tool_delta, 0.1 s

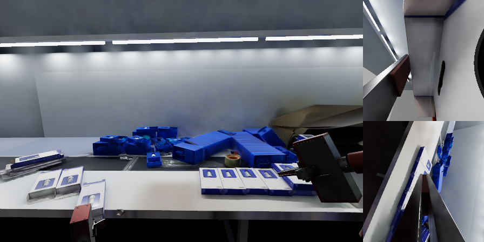R 310 256 492, -50 50 71, -29 -87 40, 0. L -328 418 534, -37 0 93, 0 100 0, 40. Base. Camera 432, 0 18 98, 100 1 0

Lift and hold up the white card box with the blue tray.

R500500500 L500499503500500500499 B500500500
